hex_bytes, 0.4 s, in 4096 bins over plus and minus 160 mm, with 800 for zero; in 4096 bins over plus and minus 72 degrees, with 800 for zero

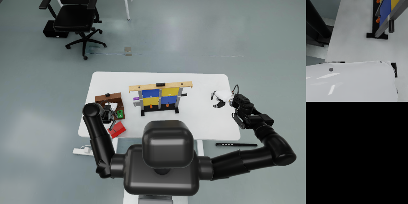R 367 912 483, -50 87 -1, -15 -7 99, 38, tips -54 108 197, -55 181 186, -64 128 153, -84 130 144, -104 131 134. L -282 1146 524, 36 93 0, -14 6 99, 78, tips 39 103 194, 37 201 186, 56 130 159, 76 134 150, 96 137 141. Camera 1190, -1 88 47, 100 1 0

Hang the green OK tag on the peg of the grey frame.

8008008008008008009298008008008008008008008008008008008008008008007B48008237F27A78081C7800800800800800800800800800800800800800800800
